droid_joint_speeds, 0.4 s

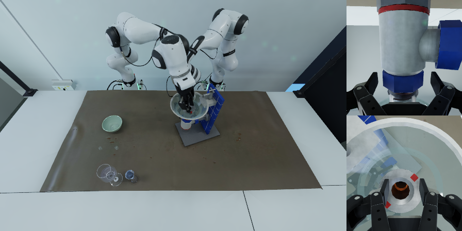R joints 32 21 6 -74 6 116 -27, 578 75 309, 18 32 -93, 90 -44 2, 50. L joints -53 4 5 -131 117 125 38, 574 73 208, 99 7 -14, -7 100 0, 88. Camera 1044 -33 878, -59 3 -81, 2 100 2

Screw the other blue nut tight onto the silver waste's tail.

[0.00, 0.00, 0.00, 0.00, 0.00, 0.00, 0.00, 0.43, 0.00, 0.00, 0.00, 0.00, 0.00, 0.00, 0.00, 0.00]
